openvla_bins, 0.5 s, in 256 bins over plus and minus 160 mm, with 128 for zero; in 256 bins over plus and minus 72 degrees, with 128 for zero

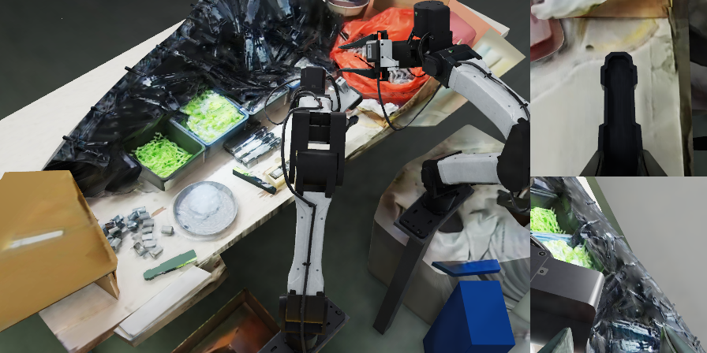R 169 -249 1190, -97 2 23, -7 -98 -20, 44. L 184 -121 1392, 49 10 86, 67 59 -45, 18. Camera 1083, 1 -61 -79

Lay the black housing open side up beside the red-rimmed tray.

128 128 128 128 128 128 114 131 156 150 126 128 128 17
